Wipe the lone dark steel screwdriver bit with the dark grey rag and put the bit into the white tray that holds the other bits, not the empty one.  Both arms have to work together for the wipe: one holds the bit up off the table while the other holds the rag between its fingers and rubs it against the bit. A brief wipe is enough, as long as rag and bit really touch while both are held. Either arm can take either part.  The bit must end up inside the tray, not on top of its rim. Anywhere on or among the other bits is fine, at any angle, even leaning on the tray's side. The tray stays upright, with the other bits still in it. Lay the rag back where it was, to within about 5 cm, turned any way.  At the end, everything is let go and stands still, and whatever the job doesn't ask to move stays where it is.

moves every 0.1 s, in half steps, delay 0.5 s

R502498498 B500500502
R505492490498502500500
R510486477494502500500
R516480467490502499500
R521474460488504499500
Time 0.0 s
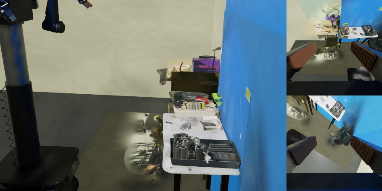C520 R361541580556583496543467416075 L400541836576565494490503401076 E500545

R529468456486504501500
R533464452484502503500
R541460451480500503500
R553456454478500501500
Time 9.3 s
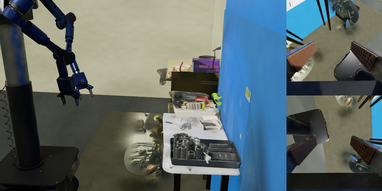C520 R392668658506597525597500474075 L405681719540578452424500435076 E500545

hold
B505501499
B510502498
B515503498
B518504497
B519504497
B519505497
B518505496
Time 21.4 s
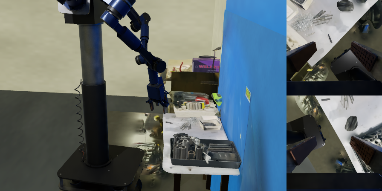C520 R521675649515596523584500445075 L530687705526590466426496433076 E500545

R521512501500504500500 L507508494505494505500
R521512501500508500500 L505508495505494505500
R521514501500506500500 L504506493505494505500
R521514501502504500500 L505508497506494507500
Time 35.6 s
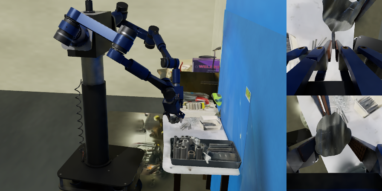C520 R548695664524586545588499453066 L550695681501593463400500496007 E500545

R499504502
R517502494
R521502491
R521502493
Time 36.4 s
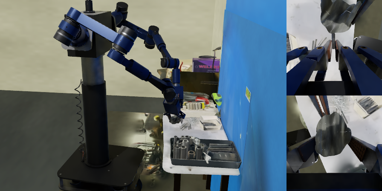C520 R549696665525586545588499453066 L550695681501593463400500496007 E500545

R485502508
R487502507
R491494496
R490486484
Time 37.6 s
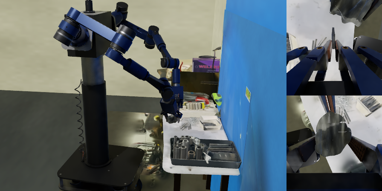C520 R543694663524586545588500453066 L551695682501593463400500496007 E500545

hold
hold
L553498508494482499500
L675492537476444495500
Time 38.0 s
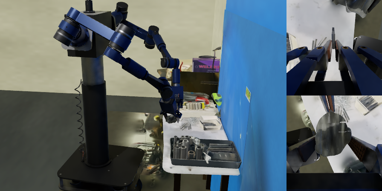C520 R542693661524586545588500453066 L550695682501593463400500496007 E500545

L763482580467420489500
L714482589475436491500
L589492545491474496500
L512498509
L498500500
hold
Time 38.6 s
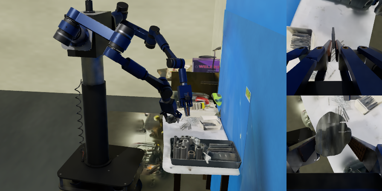C520 R542693660524586545588500453066 L576693685516587454405500468007 E500545

hold
hold
hold
R507504494499506502500 L503504495
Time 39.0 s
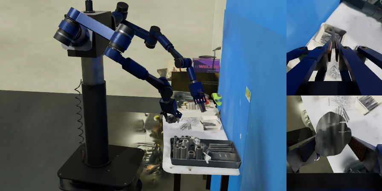C520 R542693661524586545588500453066 L595691695528583452414500450007 E500545

R513510487495514505500 L506510490
R515512486493514506500 L506512488
R516512488495512503500 L505512487
R514512491495514503500 L505510487
R514514489493514506500 L502510483
R516518490493512506500 L506514488
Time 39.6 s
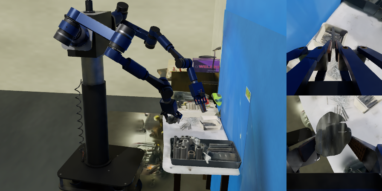C520 R543694659524587543586501449066 L596692695528583452414500450007 E500545

R514518491495512503500 L506516490
R514518491495512503500 L506516490
R514520489493514506500 L507514488
R514520491493514506500 L508514490
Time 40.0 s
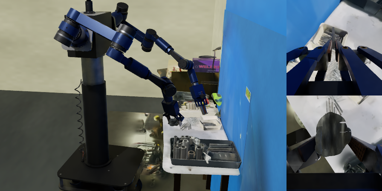C520 R546696656525590536580502440066 L597695692528583452413500450007 E500545

R513522493495512503500 L508516490
R511522493495512503500 L506516490
R509522494493512506500 L504516491
R505514497497508503500 L505510495
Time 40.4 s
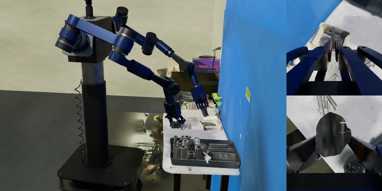C520 R549700654525592529573502431066 L598697690528583452413500450007 E500545

R504514499498506500500 L505508495
R503516495495510503500 L503510495
R505516497495508503500 L503512495
R504514501499504502500 L503510495
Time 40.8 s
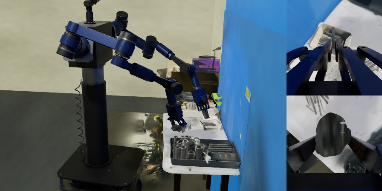C520 R551705652523595522565502424066 L600700688528583452413500450007 E500545

R502516500499504502500 L503510495
R501514498 L503508495
R502512500500504500500 L503508497
R502508500 L501506498
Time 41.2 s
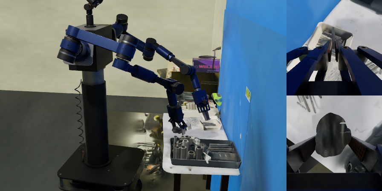C520 R552708651523596518560501420066 L600702687528583452413500450007 E500545

R502508500 L502506500
R500508500 L500506500
R500508500 L500506500
R500508500 L501506498
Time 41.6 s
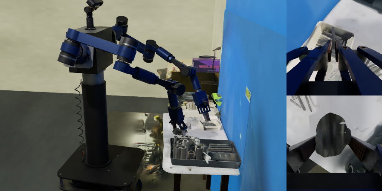C520 R553710651522596516557500418066 L601704686528583452414500450007 E500545

R500508500 L501506498
R502508500 L501506498
R500506500 L500504500
R500506500
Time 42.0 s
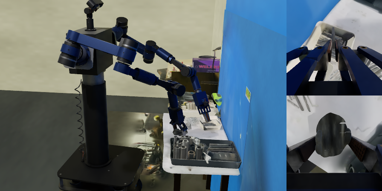C520 R553711651522596516557500417066 L601704686528583452414500450007 E500545

R500504500 L502504500
R500504500
R500506500 L500504500
R500506500 L500502500
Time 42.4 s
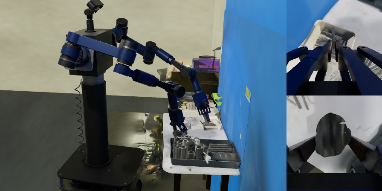C520 R553713651522596516557500418066 L601706685528583452414500450007 E500545

R500506498 L500504500
R500504500
R500504500
R500506500 L500504500
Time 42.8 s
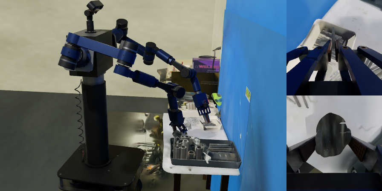C520 R553714651522596516557500418066 L601706685528583452413500450007 E500545

R500506500 L500504500
R500504500
hold
hold
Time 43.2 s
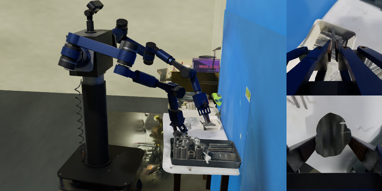C520 R553714651522596516557500418066 L601706685528583452413500450007 E500545

hold
hold
R500502500498500500514 L500502500500500500514
R500502500498500500510 L500500500500500500514
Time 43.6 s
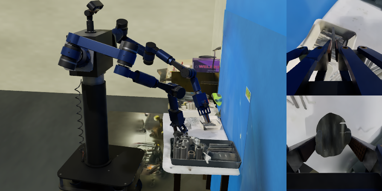C520 R554714651523596516557500418066 L601707685528583452414500450007 E500545

R500502502500500500508 L500500500500500500510
hold
hold
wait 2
R500490500 L498490500
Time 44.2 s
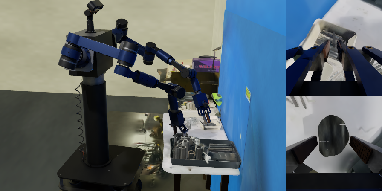C520 R554715651522596515557500418073 L601707685528583452414500450019 E500545

R500478500 L499480502
R498472500 L499474504
R498474500 L497474505
R500474500 L495474505
R500472500 L496474507
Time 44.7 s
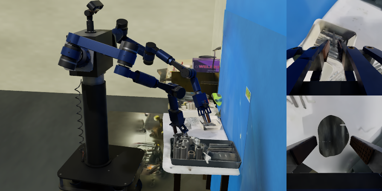C520 R554714651522596515557500418074 L601706685528583452414500450019 E500545

R500472500 L496474509
R498474500 L494474510
R499472502 L492476510
R499472502 L493476512
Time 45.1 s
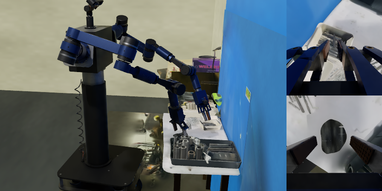C520 R554709651523596515557500418074 L601702686528583452414500449019 E500545

R500472500 L493476512
R500472500 L493476512
R500486500 L501486514
L504496507
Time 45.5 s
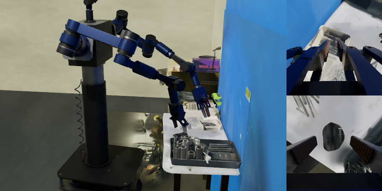C520 R554704651523596515557500418074 L599697688528583452414500450019 E500545

hold
hold
hold
hold
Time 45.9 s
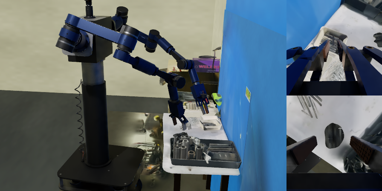C520 R553700651522596515557500418074 L598692690528583452414500449019 E500545

hold
hold
hold
hold
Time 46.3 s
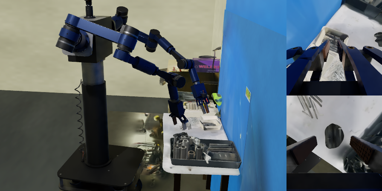C520 R553700651522596515557500418074 L598692691529583452414500449019 E500545

hold
hold
hold
hold
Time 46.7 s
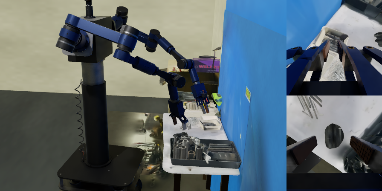C520 R553700651522596515557500418074 L598692691529583452414500449019 E500545

done
